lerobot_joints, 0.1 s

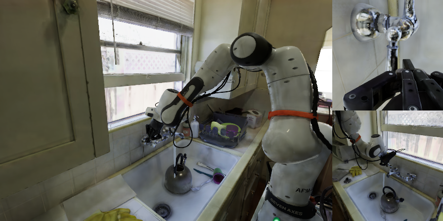R joints -25 22 27 -126 -12 171 -81, 658 44 176, 41 12 -90, -91 4 -41, 0. Camera 0 616 614, 65 -71 -28, -73 -68 1
{"j1.pos": -25.3, "j2.pos": 21.7, "j3.pos": 27.0, "j4.pos": -125.9, "j5.pos": -11.5, "j6.pos": 170.8, "j7.pos": -81.3, "grip.pos": 0}

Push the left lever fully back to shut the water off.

{"j1.pos": -25.3, "j2.pos": 22.1, "j3.pos": 27.0, "j4.pos": -125.2, "j5.pos": -11.6, "j6.pos": 171.5, "j7.pos": -81.2, "grip.pos": 0}
